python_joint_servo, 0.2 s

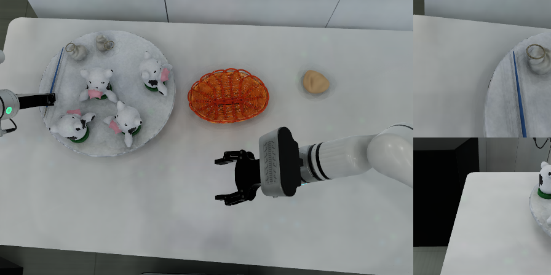R joints 34 83 -125 -89 -79 -56 116, 292 -34 169, -1 71 -70, 100 1 0, 62. L joints -32 -87 99 46 107 54 -166, 488 345 90, 45 -22 -87, -8 -98 20, 3. Camera 148 -3 925, 29 0 -96, 1 -100 0
right.servo_j([0.589, 1.452, -2.179, -1.549, -1.376, -0.974, 2.026])
right.gripper.move(0.062)
left.servo_j([-0.566, -1.513, 1.721, 0.803, 1.859, 0.950, -2.893])
left.gripper.move(0.003)

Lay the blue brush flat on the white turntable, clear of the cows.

left.servo_j([-0.577, -1.517, 1.729, 0.795, 1.870, 0.951, -2.906])
left.gripper.move(0.018)
